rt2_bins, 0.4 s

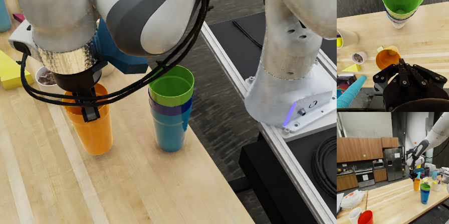R 423 24 182, -3 -8 -100, -2 100 -8, 2. Camera 435 490 732, -21 -60 -77, -94 33 0

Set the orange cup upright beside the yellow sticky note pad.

0 128 128 115 129 127 129 255
